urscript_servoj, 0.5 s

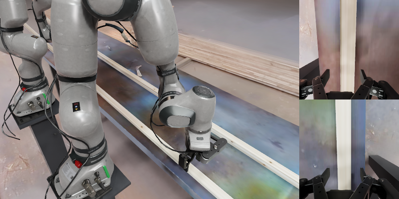R joints -24 8 -13 -159 6 167 48, 299 -543 47, 0 -2 -100, -100 3 0, 74. L joints 34 10 1 -157 -1 166 -54, 323 529 45, 0 1 -100, 100 -3 0, 74. Camera -179 -835 756, 53 61 -59, 75 -66 0
servoj([-0.4237, 0.1401, -0.2190, -2.7756, 0.1115, 2.9183, 0.8396]) # right
rq_move(44) # right
servoj([0.5861, 0.1663, 0.0161, -2.7332, -0.0139, 2.8978, -0.9402]) # left
rq_move(43) # left

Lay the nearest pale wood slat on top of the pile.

servoj([-0.4829, 0.2529, -0.1424, -2.7290, 0.2077, 2.9726, 0.7531]) # right
servoj([0.5934, 0.2710, 0.0081, -2.6917, -0.0241, 2.9551, -0.9336]) # left
